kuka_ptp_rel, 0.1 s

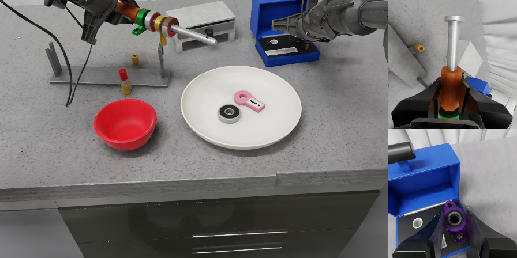R joints 3 113 -82 -38 14 46, 556 -297 57, 78 -12 -61, -16 -99 -1, 32. L joints -18 111 -106 -21 47 -62, 500 69 147, 56 -43 -71, 56 -43 71, 24. Camera -133 -34 480, 69 -1 -72, -4 -100 -2

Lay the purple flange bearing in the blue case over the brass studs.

R: PTP_REL {A1 0.00, A2 0.26, A3 -0.12, A4 0.41, A5 0.08, A6 -0.41}
R: GRIP(0.0)
L: GRIP(0.0)
